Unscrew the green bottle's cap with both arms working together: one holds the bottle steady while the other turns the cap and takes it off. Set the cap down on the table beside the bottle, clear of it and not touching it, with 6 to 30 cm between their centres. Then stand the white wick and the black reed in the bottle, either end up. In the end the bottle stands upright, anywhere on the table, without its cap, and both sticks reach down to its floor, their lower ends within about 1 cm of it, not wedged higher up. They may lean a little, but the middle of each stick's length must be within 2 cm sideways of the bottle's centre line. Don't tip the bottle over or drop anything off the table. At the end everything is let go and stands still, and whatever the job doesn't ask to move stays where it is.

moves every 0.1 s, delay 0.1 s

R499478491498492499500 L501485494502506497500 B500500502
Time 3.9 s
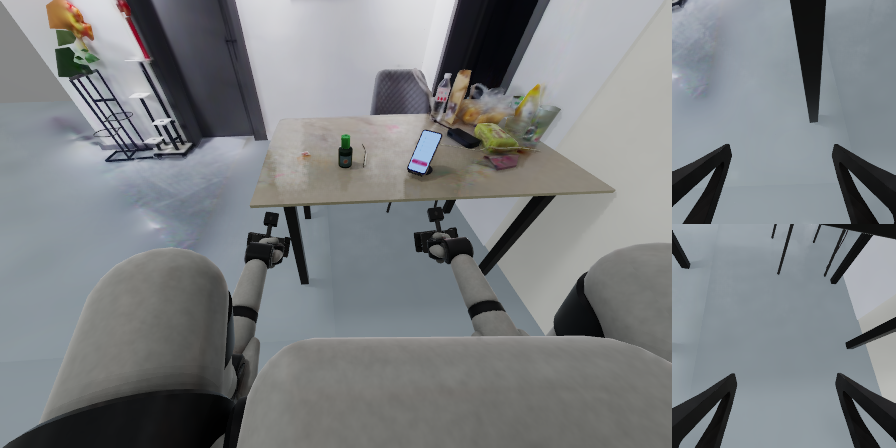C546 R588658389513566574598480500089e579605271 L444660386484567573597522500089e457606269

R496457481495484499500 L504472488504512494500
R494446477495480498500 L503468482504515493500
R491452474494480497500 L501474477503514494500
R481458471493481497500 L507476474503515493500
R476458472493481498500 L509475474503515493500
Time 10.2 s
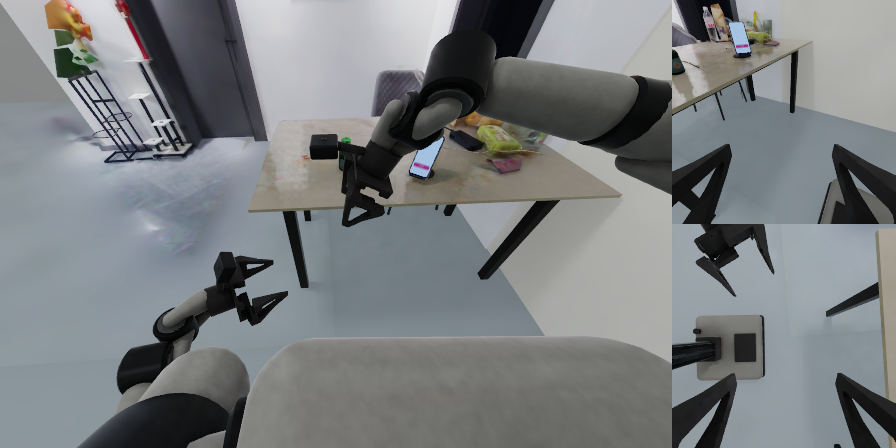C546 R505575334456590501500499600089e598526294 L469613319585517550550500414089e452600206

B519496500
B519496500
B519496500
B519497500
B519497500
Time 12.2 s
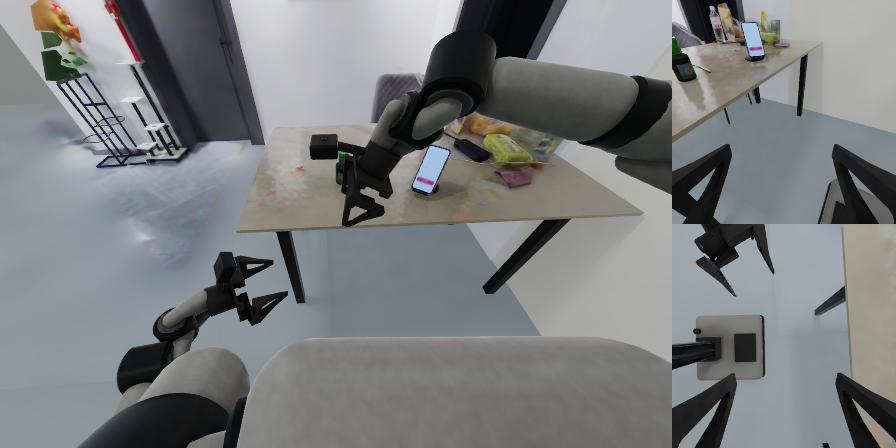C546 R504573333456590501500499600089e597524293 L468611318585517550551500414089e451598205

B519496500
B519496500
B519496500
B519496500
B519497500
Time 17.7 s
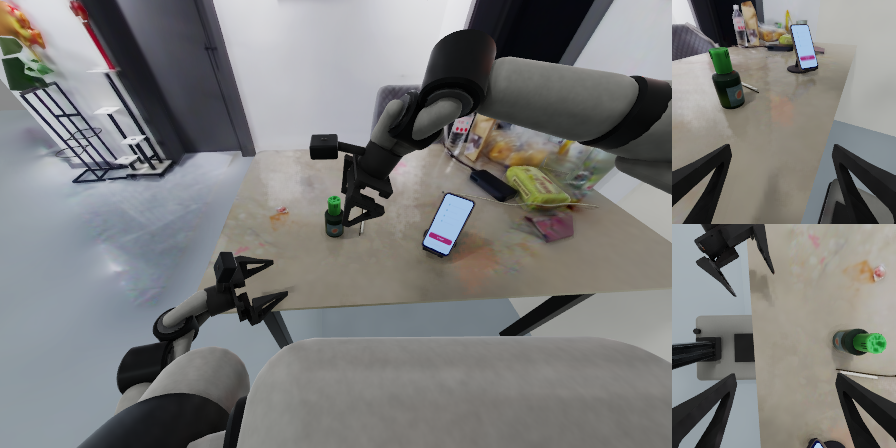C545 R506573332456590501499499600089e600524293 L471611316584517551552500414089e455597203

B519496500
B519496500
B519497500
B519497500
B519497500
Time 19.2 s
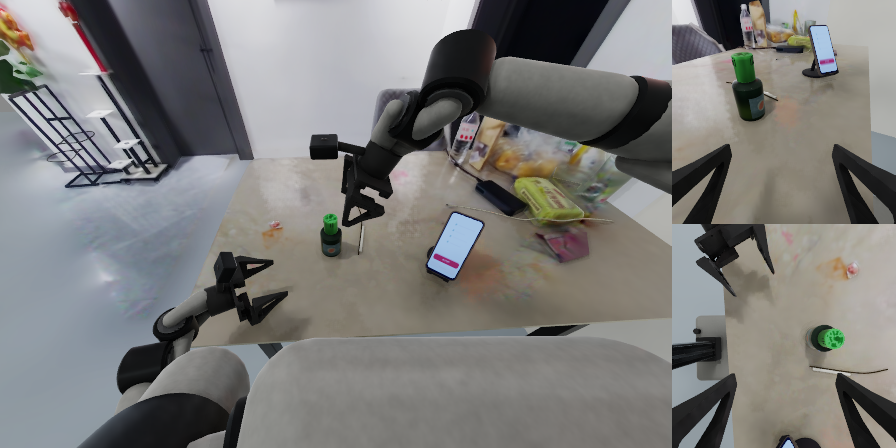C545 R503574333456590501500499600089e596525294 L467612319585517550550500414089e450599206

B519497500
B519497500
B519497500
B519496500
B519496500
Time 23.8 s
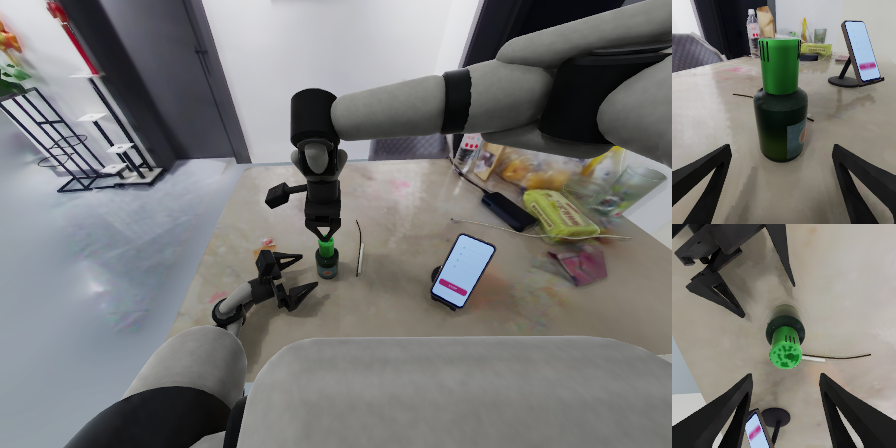C546 R495596335501600501501499600060e560518302 L484625329587509548549501413089e451607215

R501523499 L519501513
R500519499 L514502511
R499514501e497502500 L511502509
R500509500e497497499 L506502505
R501506500 L505501505e493499505
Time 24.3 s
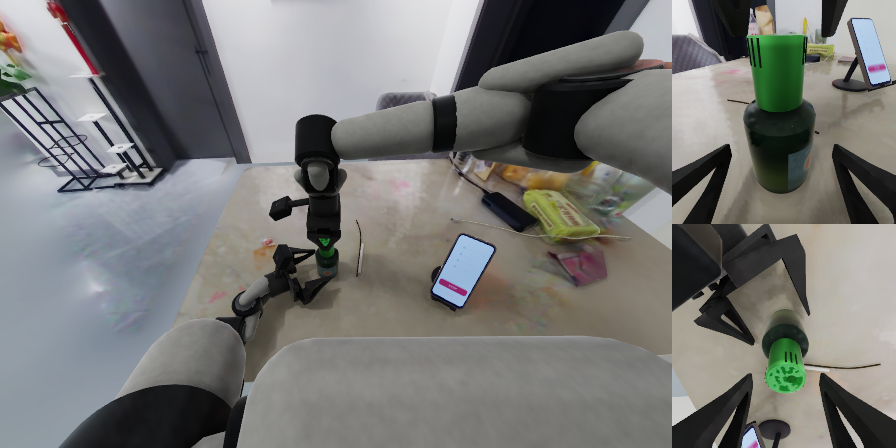C546 R495605335501600500501500600060e560522304 L492626333587508548548502413089e452608219

R499505501 L506502505e492499505
R499507501 L507501504
R499507500 L505501504
R500508500 L506502503
R500508500e497499499 L505502504
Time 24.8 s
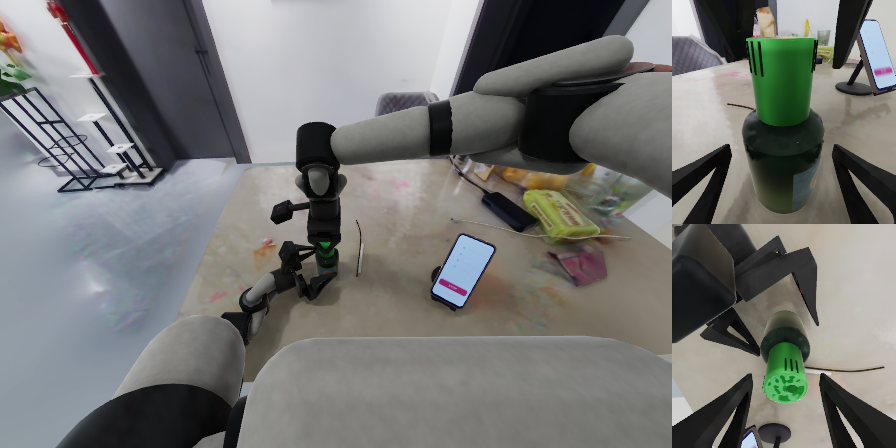C546 R495608335501600500501500600060e559523304 L495626336587508549549501413089e451609221

R500506500e497497499 L504502503
R501502500500500500489 L501502502499500500460
R500500501500500501489 L500502501499500500460e494498502
R500499501500500500493 L500502500499500500460e494498501
L500500500499500500460
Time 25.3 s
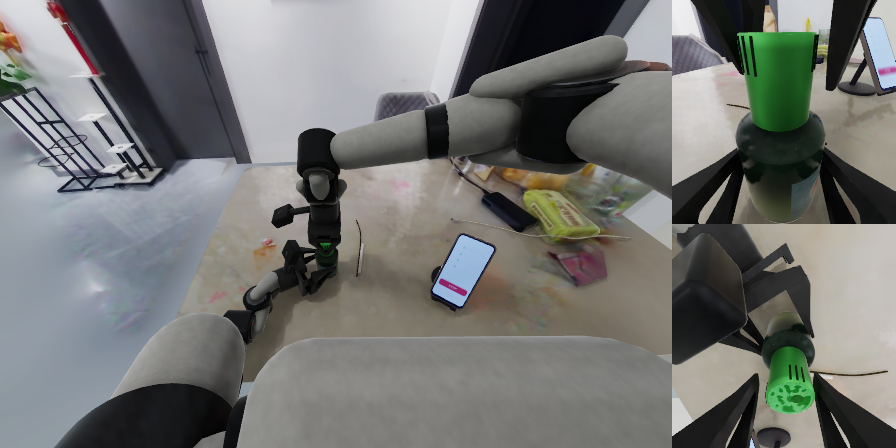C546 R495610335500600500501500600048e558523304 L496626337587508549550501413062e451609222

L500501499499501500460
L500500499499501500460
R500501499500500500460
R500501499500500500460
R500501498499500500465
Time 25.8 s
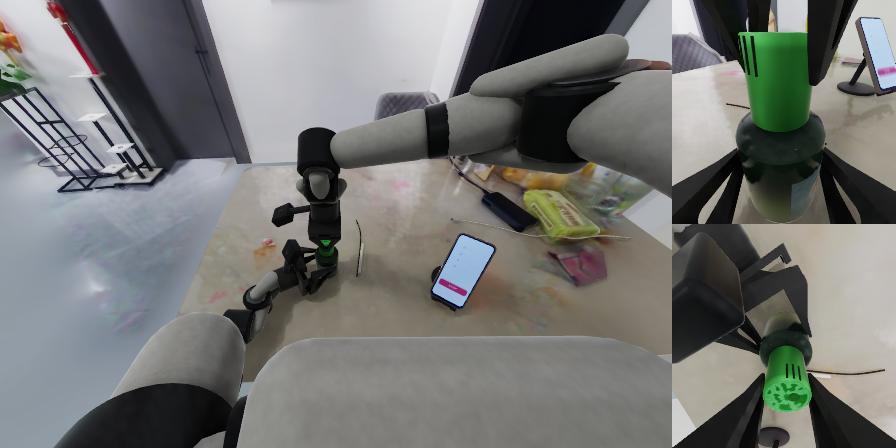C546 R495609335501600501501499600037e558522304 L496626337587508549549501413062e450608223

R500501499499500500465
R500500499500500500465
hold
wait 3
R500501500500495500490
R500501500500490500490
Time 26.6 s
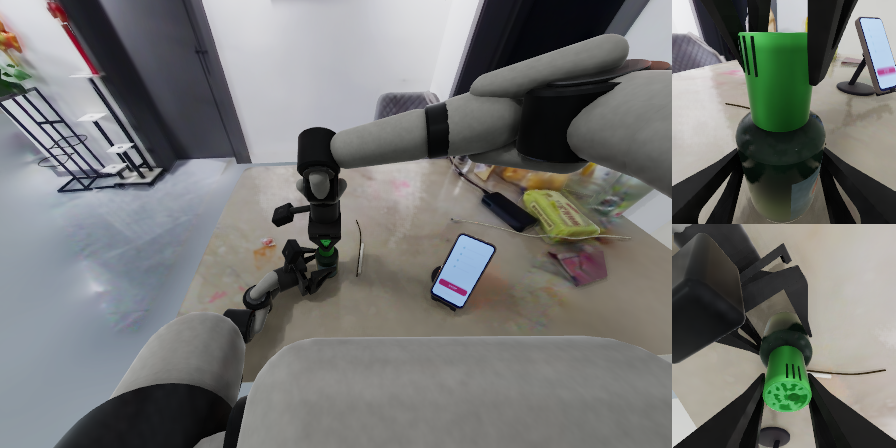C546 R495609335501600500501500600037e558522303 L496626337587508549549500413062e450608223

R499500499500482500490
R499500499500477501490
R500500499500475501490
R499500499500474500490
R500500500501474500490
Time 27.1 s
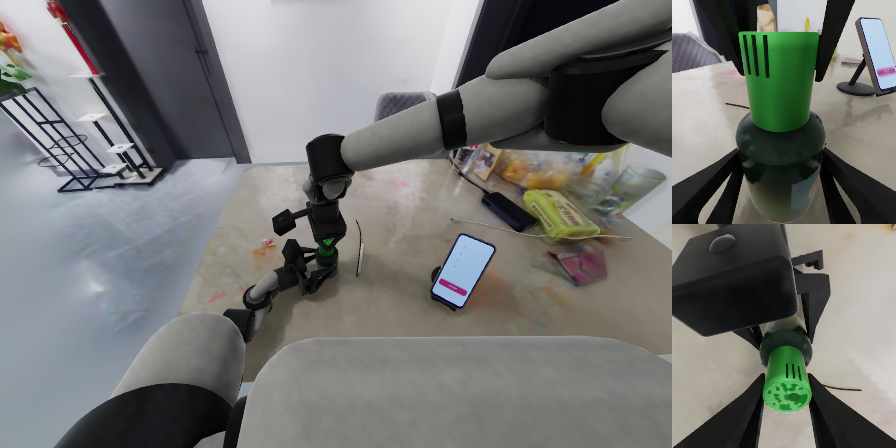C546 R495609336500600500468500595037e559515300 L496626337587508549549500413062e450608223

R500500499501475500490
R500500498500475500490
R501500499500475499490
R500500499500475499490
R500499499500475500490e507502500
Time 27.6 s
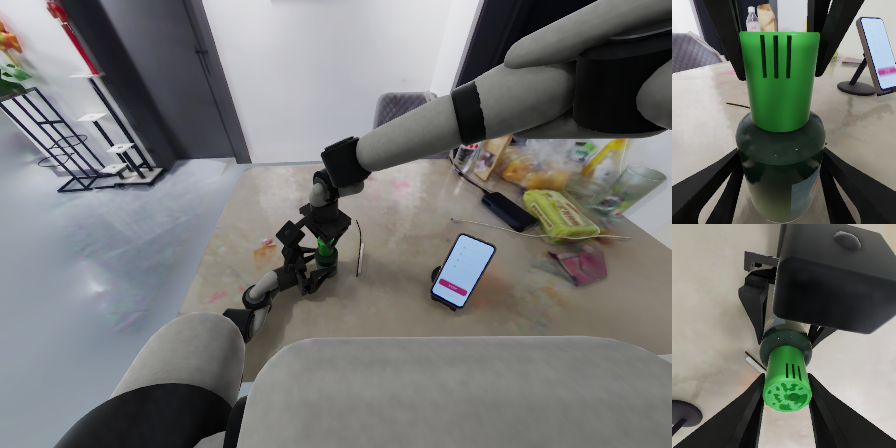C546 R495609336500600501431499572037e561511298 L496626337587509549549500413062e450608223

R501500499499475500490e508503501
R501501497499476500490
R501500497499478499490
R500499498500479499490
R501499499500479499490
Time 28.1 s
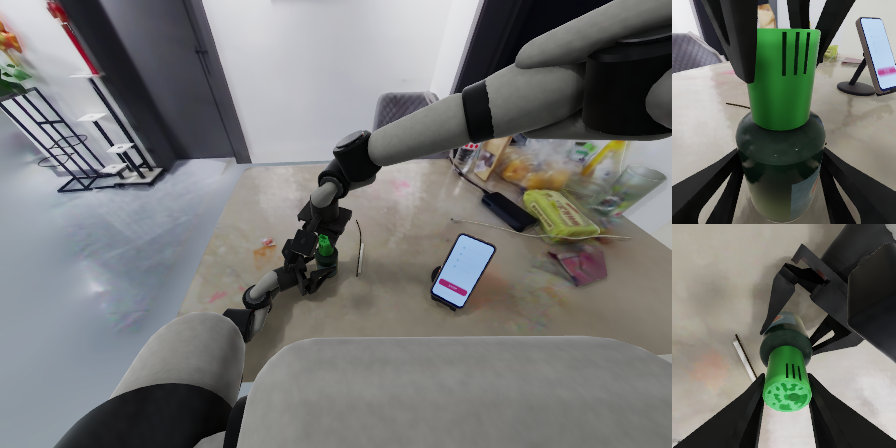C546 R495609336499600501407499538037e563512298 L496626337587508549549500413062e450608223

R500499499499479499490
R500500497499479499490
R500500497499479499490
R500500498500479500490
R499500497500479500490
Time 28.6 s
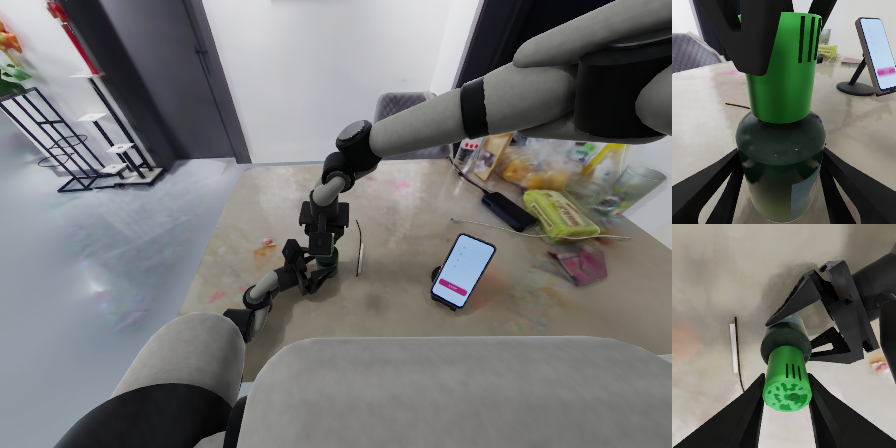C546 R495608336500600501400500503037e562513299 L496626337587508549549500413062e450608223

R499496498500487499490
R499492497499495499490e503500500
R500483498e506495497
R500476497
R501483498
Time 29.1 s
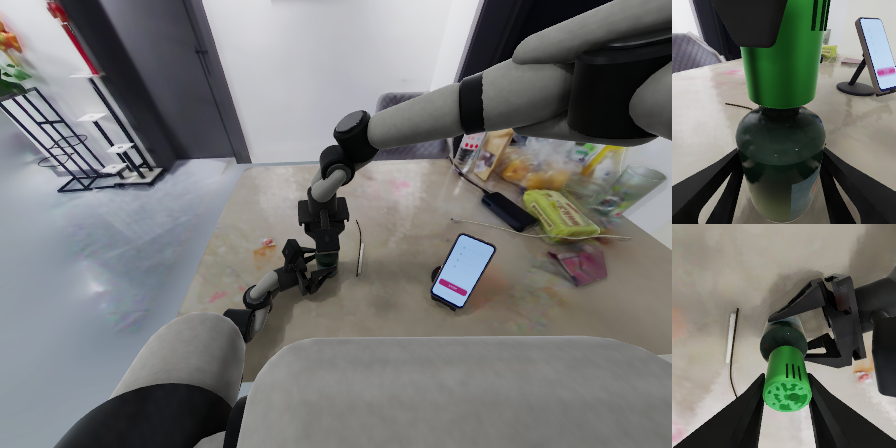C546 R494604335500600500401500488037e562513299 L496626337587508549549500413062e450608223

R502493502
R502499500
hold
hold
hold
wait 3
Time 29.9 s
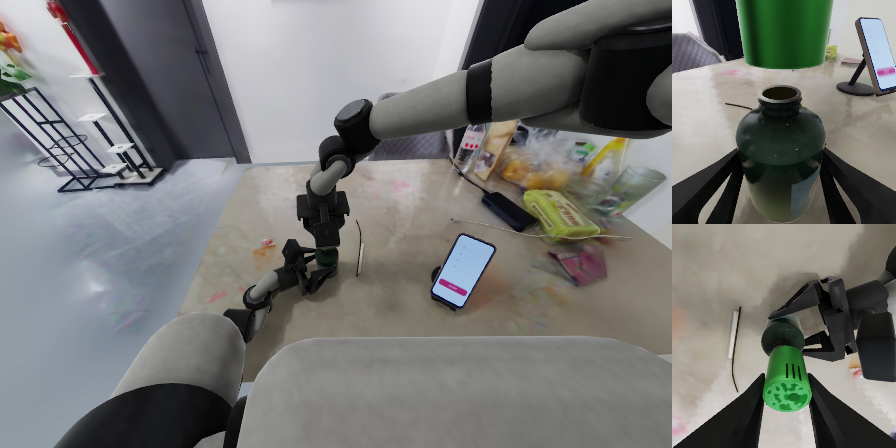C546 R494601335500600500401500488037e563511298 L496626337587508549549500413062e450608223

hold
R504502486501503500490 L500501500500500500529
R508503471501506500490 L500500500500500500529
R509503464500507501490 L500500500500500500526
R509508471500508501490 L500500500500500500507
R508514474501508501490
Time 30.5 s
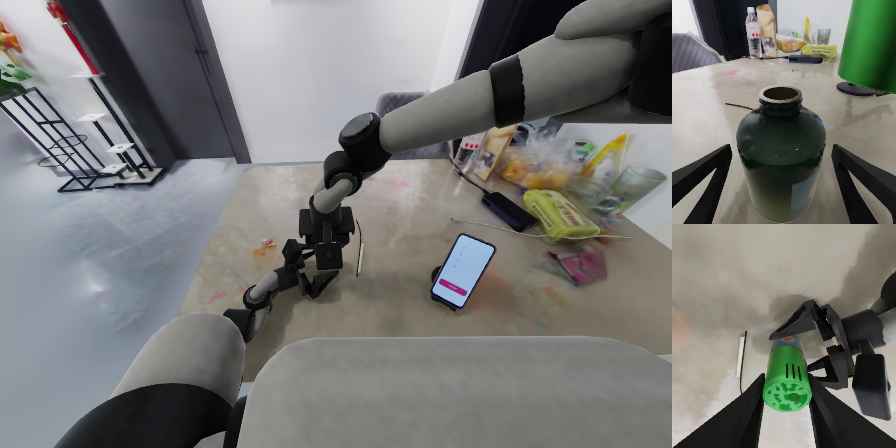C546 R496602323500600500400500494037e567507295 L496626337587508549549500413088e450608223

R508518473500507500490
R504524480500507500490 L492499496
R502531490500508501490 L484498491
R502536491500507501490e500523512 L480498487e487491488
R499537491500505501490e498527514 L484495485e486490488
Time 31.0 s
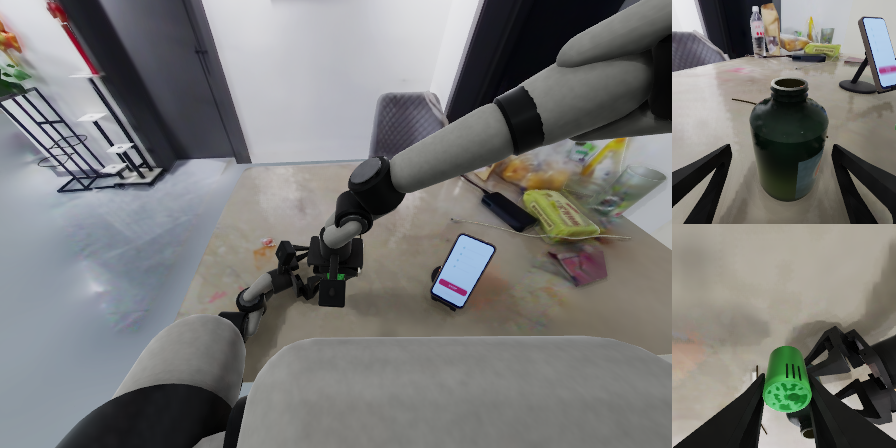C546 R501614314500600500400500509037e569509294 L492626335586509550551500414088e449607221

R497537493500505501490 L483494485
R497536494500504500490 L485493485
R497526499 L488487486
R497516501 L490482489
R497511502 L493481491
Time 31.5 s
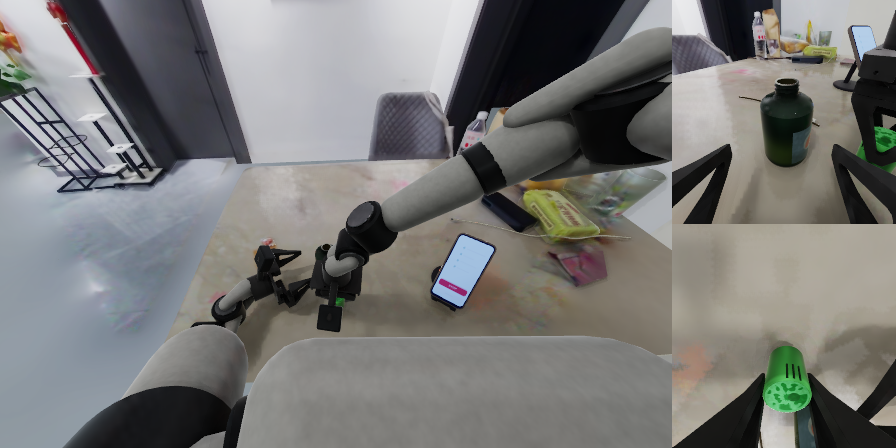C546 R501630310501600499401501515037e567519300 L482622330586508550551500414088e445604215

R498507504 L498491493
R499504502 L500493494
R499501503 L500491495
R499501503 L500488495
R499501503 L501491495
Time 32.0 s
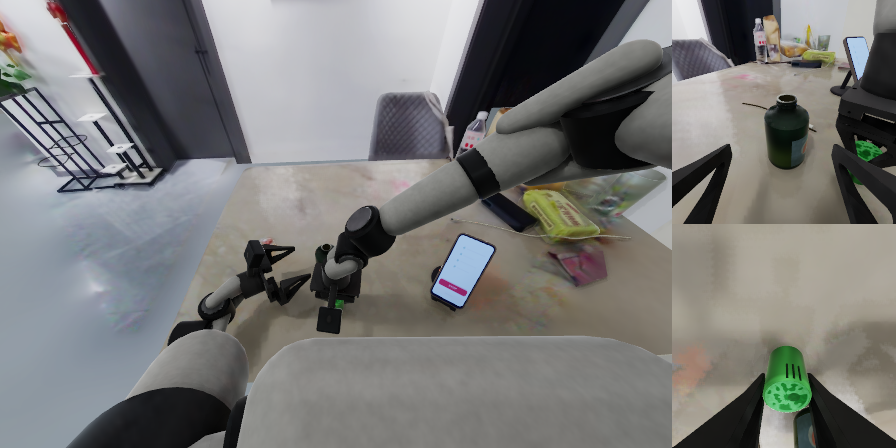C546 R501631310500600499401501515037e566521300 L480616328586508550551501414088e444603213

R499501502 L500493495e494496497
R499501502 L500493496e494496497
R499501502 L500493497
L500493497
R500501500500500501521 L501496497
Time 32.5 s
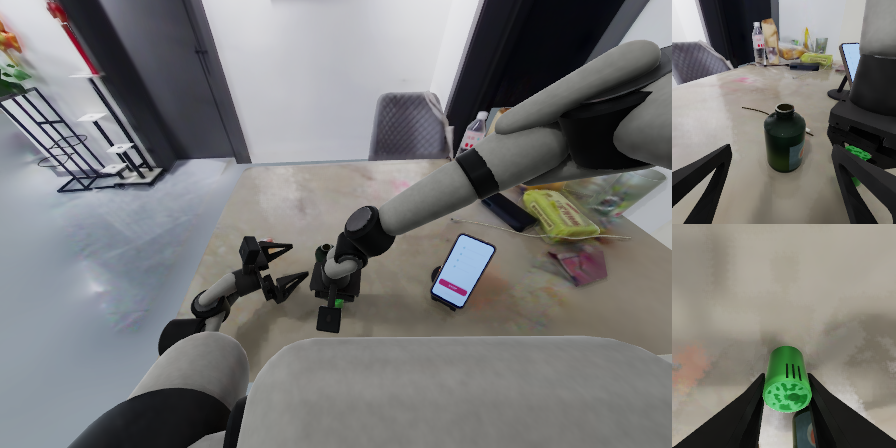C546 R500632311500600500401500515037e566521300 L479612327586508550550500413088e443601212

R500500499500500501521 L502499498
R501500499500500500519 L502500498
L502500498
L502500498
L502500498
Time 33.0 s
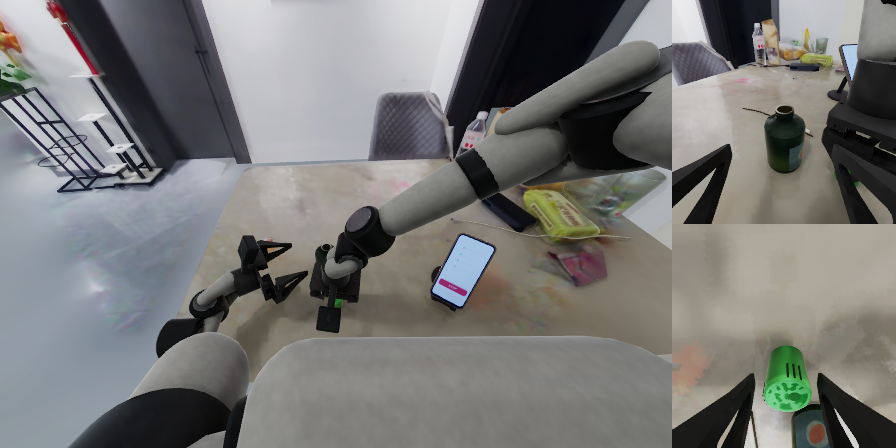C546 R500632311499600501401499515056e566521300 L479612327586508550550500413088e443601212

L502499498
L502499499
hold
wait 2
R500485500498503502500 L500493500503504504460
R502471500497505503500 L500487499505509507460
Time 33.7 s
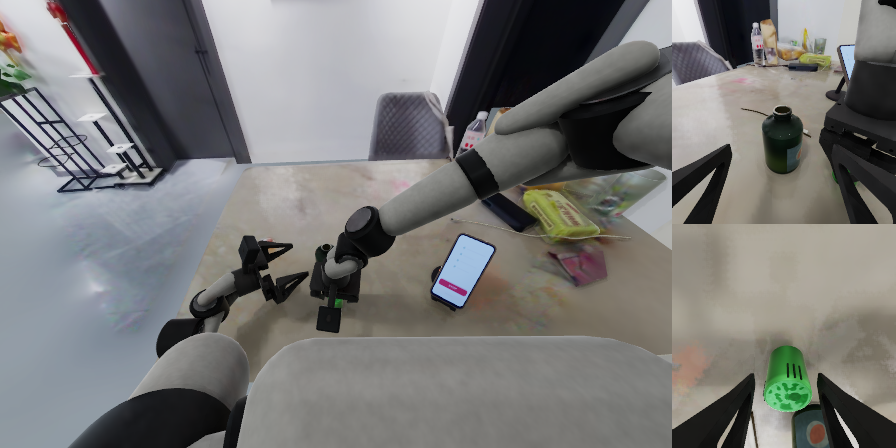C546 R500631311499600500401499516056e567520300 L479611327587509548548500412082e442601212

R502469502498506503500 L500485501506509508460
R505473503497510505500 L503482503507510509479
R507475500493514508500 L504480502508512511495
R512474503493516510500 L506478505510514512500
R514474505494516511500 L508480506510514512500
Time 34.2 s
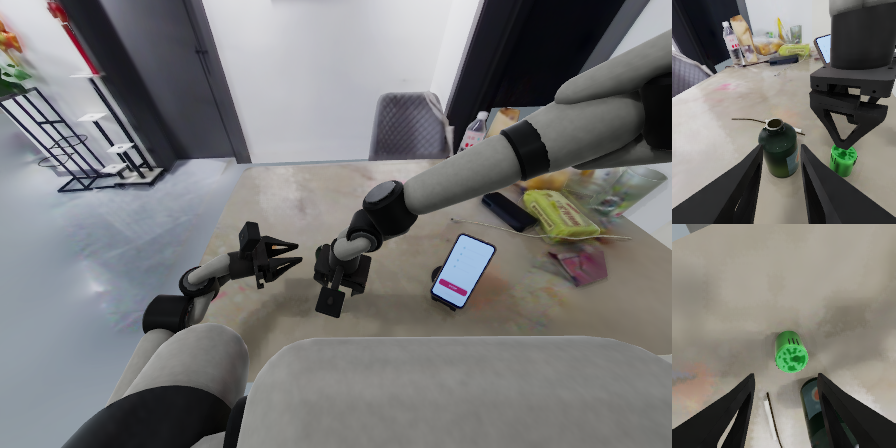C546 R503618311490599494405492532056e576514294 L481604327593518533530515406033e435598219

R516476504493516511500 L509484508509513513500
R517477505493516511500 L511486509509513513500
R519479506494516510500 L513488510509514513500
R520479505494516510500 L513488511509514513500e474478537
R519479505494516511500 L511490513509513513500e475475538
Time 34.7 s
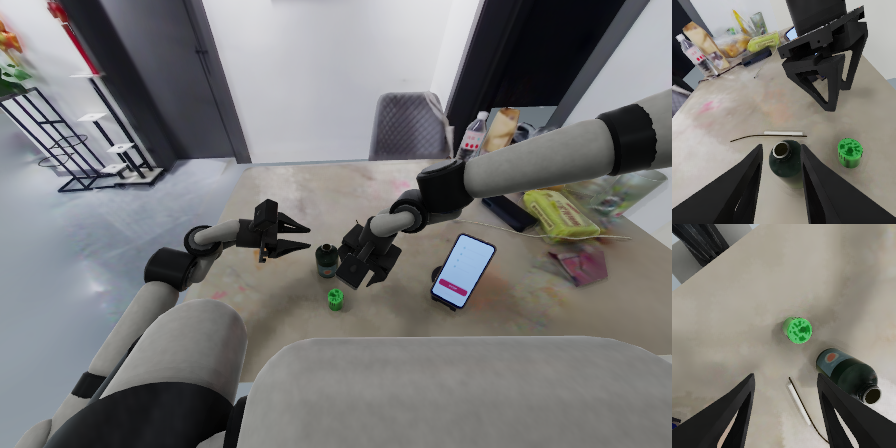C546 R512608313471595488420483557056e591510283 L487596330593534513502533406033e425593234

R520479506494516511500e528500471 L511490514509513513500
R520479506493516511500 L511491514509513512500
R520480504493516511500 L511492514510513513500
R521481504493516510500 L512495515510513513500
R520481504493516511500 L513496516510513513500
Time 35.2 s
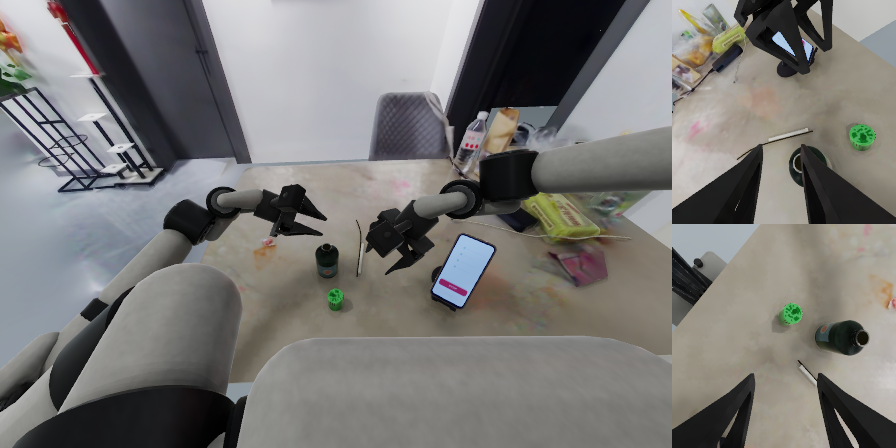C546 R522598315452587489443478579056e603509269 L495592334585552497471542414033e417582253

R521480505493516511500 L513499517510513512500e501479538
R521480505493516510500 L514500517510513511500e505481536
R521480506494516510500 L513504516510513512500
R521480506494516511500 L514505516510513511500
R521480505494516511500 L514508514509513510500
